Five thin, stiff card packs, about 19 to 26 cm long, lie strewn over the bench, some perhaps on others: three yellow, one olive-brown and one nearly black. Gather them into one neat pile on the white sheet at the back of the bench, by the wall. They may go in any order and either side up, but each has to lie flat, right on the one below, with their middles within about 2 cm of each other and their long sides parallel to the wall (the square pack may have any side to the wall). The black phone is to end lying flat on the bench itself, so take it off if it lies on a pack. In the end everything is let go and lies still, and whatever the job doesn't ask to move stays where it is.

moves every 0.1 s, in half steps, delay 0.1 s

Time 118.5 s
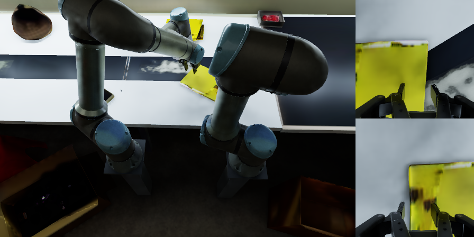C561 R551738424482597514422477559048 L514737452519597488420522555048

R500510500 L500514498
R500508500 L500512498
R500504500 L500510498
R500504502 L502508498
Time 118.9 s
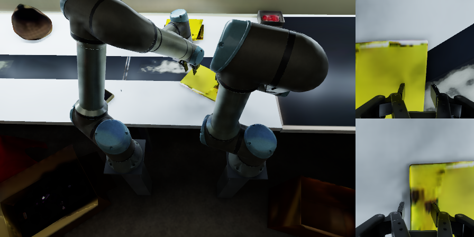C561 R551740424482597514422477559048 L514739452519597488420522555048

R498504502 L502510498
R498506502 L502510496
R498504502 L502508496
R498504502 L504506496
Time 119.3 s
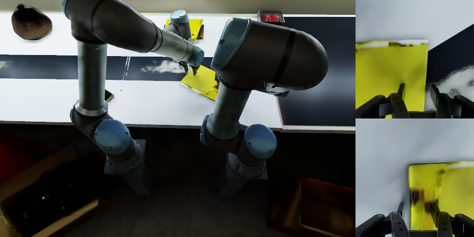C561 R551740424482597514422477559048 L514740452519597488420522555048

R496502502 L504504496
R496500504 L504504496
R498498504 L504504496
R498498504 L504504496
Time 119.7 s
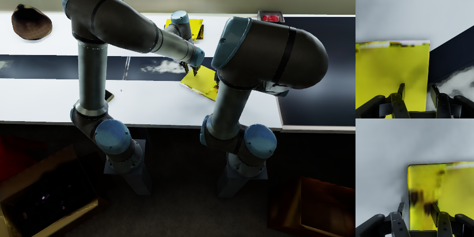C561 R550741425482597514422477559048 L515740451519597488420522555048

R496500504 L504504496
R496500504 L504504496
R499498506 L504502496
R498498504 L504502496
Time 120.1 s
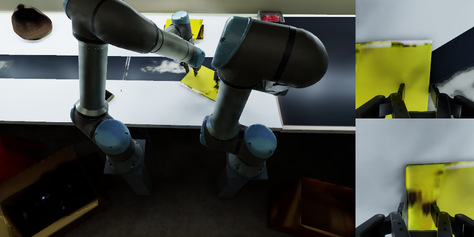C561 R550741425482597514422477559048 L516740451519597488420522555048

R498498504 L504502498
R498500502 L504502498
R498498504 L504502498
R498498504
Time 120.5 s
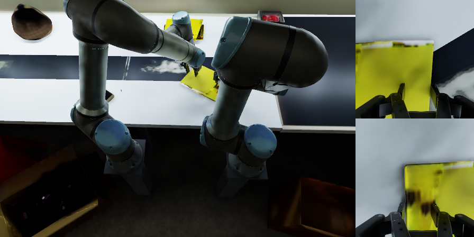C561 R549741425482597514422477559048 L516740450519597488420522555048

hold
hold
hold
hold
R498500502 L502502498
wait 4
R498496502 L502498498
R498492502 L502494498
R497484506 L500486500
R495478510 L500478504
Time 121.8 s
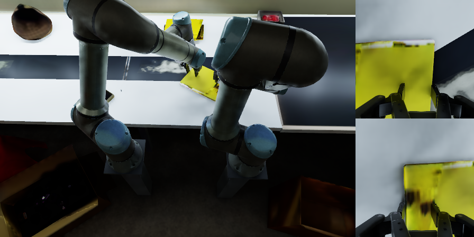C561 R549740426482597513422478559049 L516740450518598488420522555049

R492472523 L498470518500498498500
R491468533500496500500 L494466529
R486460551500494500500 L490458543500494498500
R483456562500492500500 L486452551500494500500
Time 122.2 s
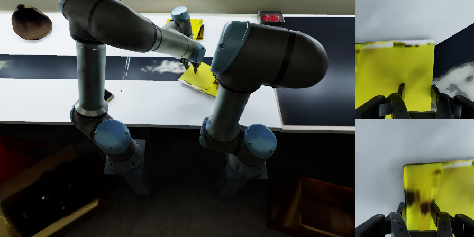C561 R548735430482598513421478558049 L515735454518598488419522554049

R480450572502492502500 L481446560500490500500
R480448576502490502500 L479444562500490498500
R481446578500488502500 L479444562500488498500
R481448578500486500500 L479444562500488498500
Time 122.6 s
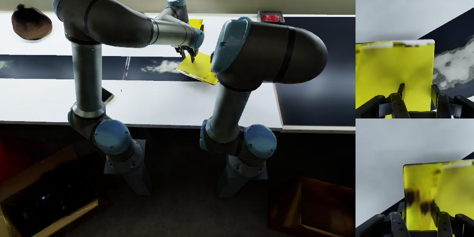C561 R545726443481597512418478553049 L511726464519598489416522549049

R481448578500486500500 L479444560500488500500
R479448578502486500500 L477446558500488500500
R479448578500486502500 L479446558500486498500
R479448578500484502500 L479448558500486498500
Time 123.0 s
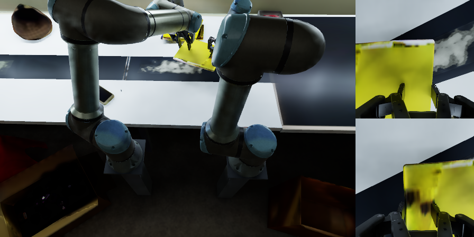C561 R542716459481598510414478545049 L506715477520598491412522541049

R483456564500488502500 L484456548498488498500
R484466548500490500500 L489466535498492500500
R490484523 L495482516
R493494511 L501492506
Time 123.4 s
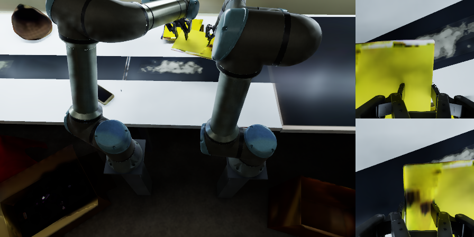C561 R540709468480598509411478540049 L503709484520598491409522536049

R496500500 L504498500
R496500500 L504498500
R496500500 L504498500
R496500500 L504498500
R496500500 L504498500
R496500500 L504498500
R494500505 L502498502
R493500511500498502500 L503498506500498498500
R490500521502496502500 L497498514500496498500
R488500529502494502500 L496498520500494498500
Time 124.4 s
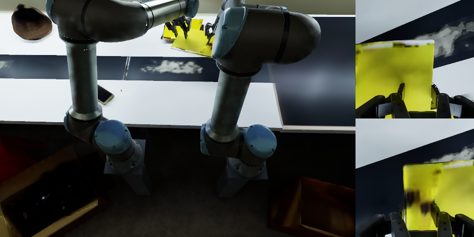C561 R540709470480598508411478539049 L502709485520598492409522535049

R487500533500492500500 L494500525500494498500
R487500533500492500500 L496500522500494500500
R487502531500492500500 L496500522500494500500
R488502525 L498500518
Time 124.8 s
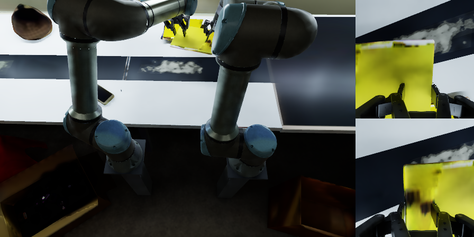C561 R539710476480598508409478535049 L500709490520598493407522531049

R488502527500494502500 L496502518500494498500
R488502527 L496502518
R487504531500494502500 L496502522500494498500
R487504531500494502500 L496502524500494498500
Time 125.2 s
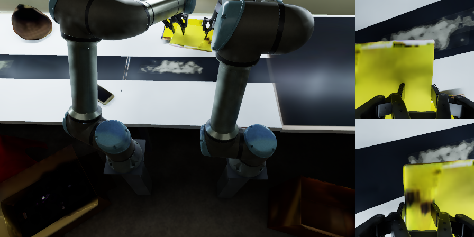C561 R538710481479598507408478532049 L499710494521598494407522528049

R487504531500492502500 L496502522500494498500
R488502525500494502500 L498502518500496498500
R488504525500494500500 L498502518500496500500
R486506527500494500500 L496504520500494500500
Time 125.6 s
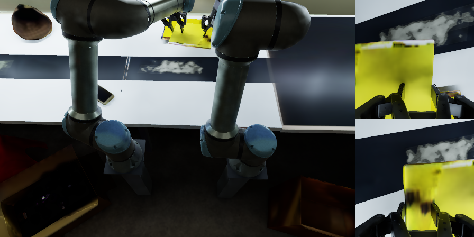C561 R537711486479598506407478529049 L498710497521598494406522525049

R487508531500494500500 L494504525500494500500
R486506529500494502500 L496504522500494498500
R486506529500494502500 L496504524
R486506525500494502500 L498504518500496498500
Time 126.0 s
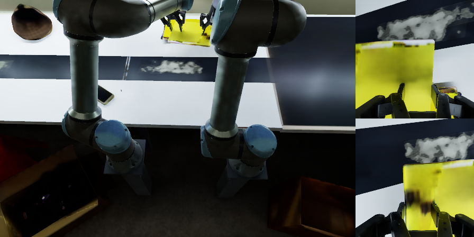C561 R535712492479598506406478526049 L496711501521598495405522521049

R486506525500494502500 L498504520500496498500
R486506527500494502500 L498506520500494498500
R486508529500494502500 L496506524
R486510529500494500500 L496506522500494500500
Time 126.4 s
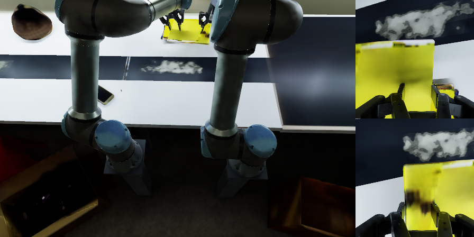C561 R534713497478598505405478523049 L495713505522598496404522518049

R486510529500494500500 L496506522
R486508525 L498506518500496500500
R486508523500496502500 L498506520500496498500
R486508525500494502500 L498508520
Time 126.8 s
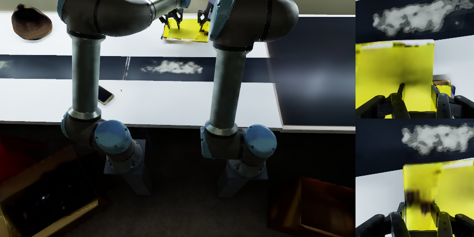C561 R533715502479598504405478520049 L493714509521598496404522516049

R484510529500494502500 L496508524500496498500
R484510529500494502500 L496508524500496498500
R484510527 L496508524500496498500
R488508523500494500500 L498506518500496500500
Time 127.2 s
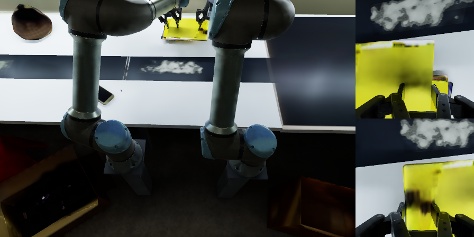C561 R532716507478598504404478517049 L492716513522598497403522513049

R486510523 L498508518
R486512525500494500500 L498510520500496500500
R484514527 L496512524
R484512527500496502500 L496510524500496498500
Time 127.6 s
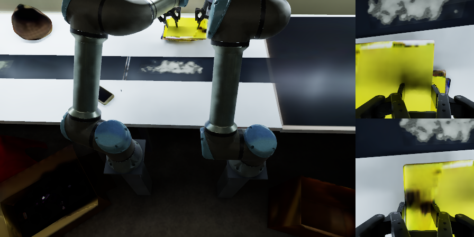C561 R531718512479598503404478515049 L490718517521598498403522511049

R484512527500496502500 L496510524
R486510521 L498508518500496498500
R486512521500496502500 L498510518
R486514523 L498510520
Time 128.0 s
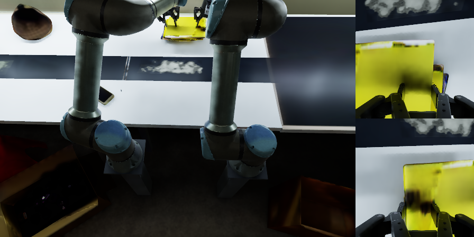C561 R529720517478598503403478513049 L489720521522598498403522508049

R486516527500496502500 L498514526500498498500
R484516525500496500500 L498514524
R484516525 L496514524500496500500
R486514521498496500500 L498510518
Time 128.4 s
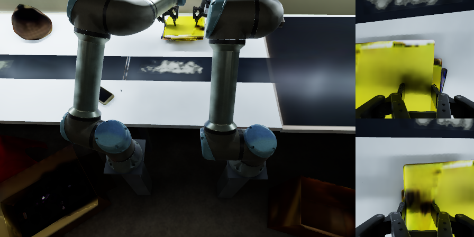C561 R528723522478598503403478511049 L488723525522598498403522507049

R486514521 L498512520
R486516521 L498514522
R484518523 L496516526
R486516521 L498514522
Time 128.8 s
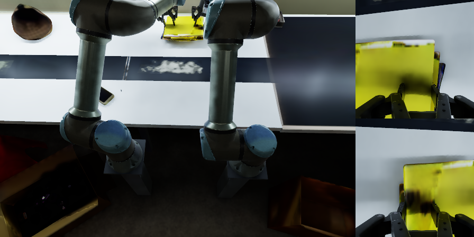C561 R527726526478598502403478510049 L487725529522598499403522506049

R486518519 L498516520
R486520519 L498518520
R485520517 L500518518
R487518513 L499516514
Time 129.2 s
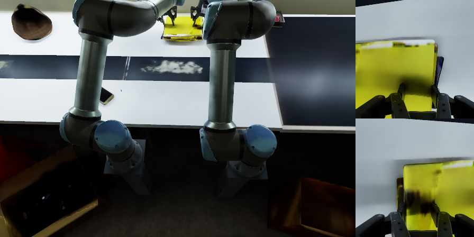C561 R526729530478598502403478510049 L485729533522598499403522506049

R489516507 L501512508
R490514505 L503510508
R492510505 L505508506
R492508503 L504506504
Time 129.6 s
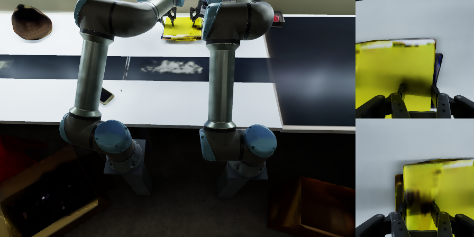C561 R525732532478598502403478510049 L485731534522598499403522506049

R492504501 L504504502
R492504499 L504502500
R496504498 L500502500
R500504498 L496500500
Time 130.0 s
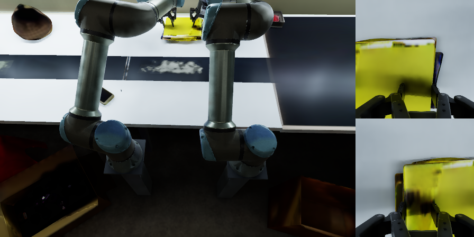C561 R525732532478598502403478510049 L485732535522598499403522506049

R504502498 L492500501
R508500497 L490498501
R512492499 L488492501
R514482499 L486484501
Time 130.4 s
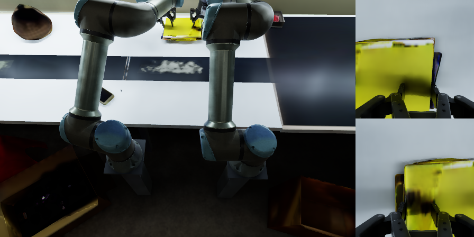C561 R525733531478597501403478510048 L484732535522598499403522506049

R514462499 L486464503
R514448501 L486446503
R514436501 L486434503
R514434501 L486430503
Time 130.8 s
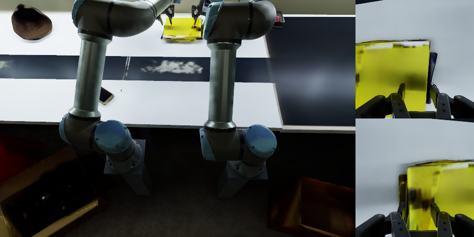C561 R528726531478597501403478510048 L482725535522598498403522506049

R528416500502500500540 L472414504500500500539
R544402498502500500540 L458400506500500500539
R552394497502500500539 L450394506500500498538
R546398498500500500525 L454396506502500498525
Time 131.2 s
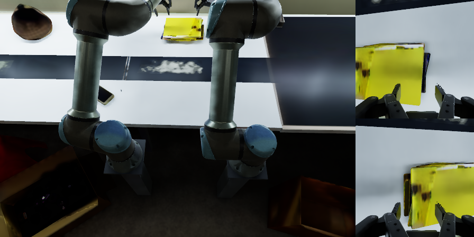C561 R533712531478597502403478510068 L477711535522598498403522506070

R534420499500500500513 L466420503502500500512
R524440500 L474438502
R512470499 L486470501
R506484499 L492482501
